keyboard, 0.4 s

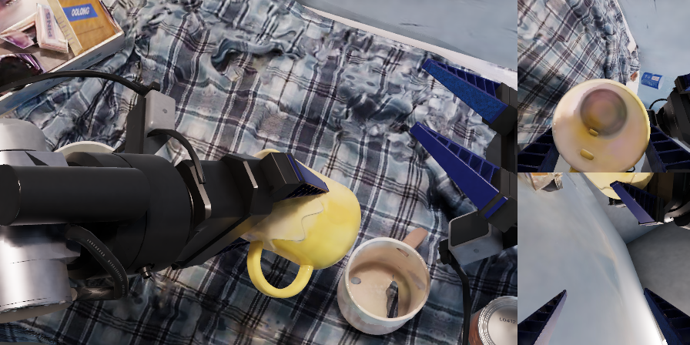R 135 568 271, -85 -27 45, -25 -54 -80, 102. L 25 674 213, 65 71 29, 64 -71 29, 83. Camera 871, 0 94 35, 100 0 0

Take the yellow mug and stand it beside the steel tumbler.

R> d13 r2 s7 l1 z2 L> a12 f41 s13 i6 e6 j14 x22
